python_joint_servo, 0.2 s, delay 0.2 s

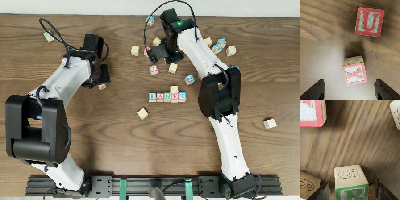R joints 20 150 136 -63 0 -89, 520 -59 32, 20 6 -98, 92 33 21, 47. L joints -7 109 74 -44 -7 -20, 391 227 65, 21 11 -97, 24 -97 -6, 54. Camera 62 34 787, 32 -2 -95, 0 -100 2
right.servo_j([0.346, 2.616, 2.365, -1.102, 0.004, -1.561])
right.gripper.move(0.047)
left.servo_j([-0.124, 1.903, 1.299, -0.770, -0.129, -0.344])
left.gripper.move(0.054)

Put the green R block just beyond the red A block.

right.servo_j([0.346, 2.616, 2.365, -1.102, 0.004, -1.563])
left.servo_j([-0.066, 2.025, 1.489, -0.967, 0.011, 0.245])
